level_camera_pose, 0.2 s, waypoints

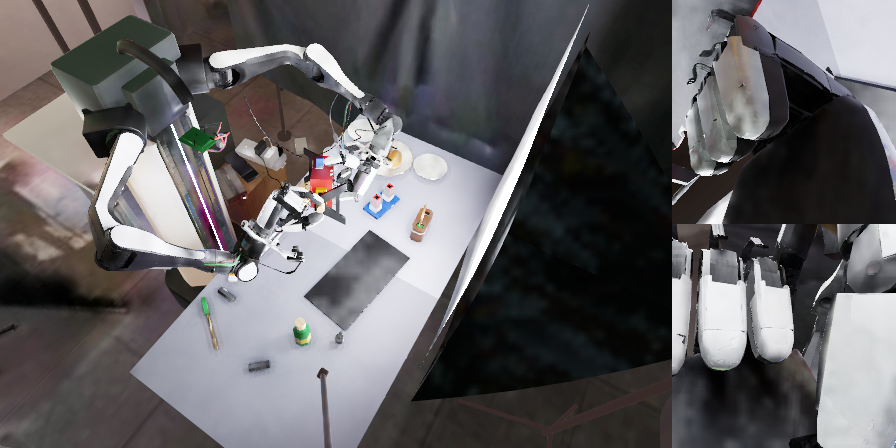R -42 852 625, 86 25 44, -2 88 -47, 18, tips 34 91 71, 35 46 75, 22 74 4, 40 70 -7, 51 71 -24. L -26 947 802, -73 -37 -57, -6 87 -49, 81, tips 30 -121 86, 32 -14 90, 20 -70 21, 33 -71 6, 48 -69 -7. Camera 1161, 0 83 56, 100 0 0
R489713406586525544498588453018t500500500i500500500m500500500r500500500l500500500 L494737450427463443494587451081t500500500i500500500m500500500r500500500l500500500

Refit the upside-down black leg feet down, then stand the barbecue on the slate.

R489713406587525543498588453000 L494737450427463442495587451037
